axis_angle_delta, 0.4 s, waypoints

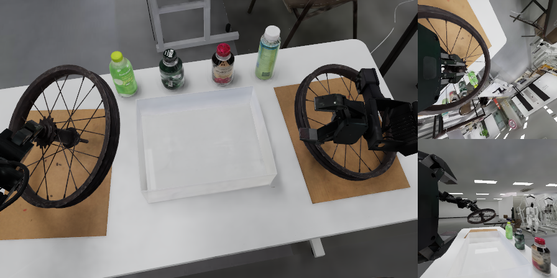R 487 -175 277, 20 98 3, -1 3 -100, 107. L 538 364 253, 82 -11 -56, 35 -67 65, 18. Camera 142 49 892, 46 -6 -88, -12 -99 0

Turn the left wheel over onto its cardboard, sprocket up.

right position: -0.1 -0.7 0.0; rotation: 0.73 0.18 -0.66 0.3
left position: 1.6 4.2 -4.6; rotation: 0.88 0.33 0.34 8.0; gripper: 0.0
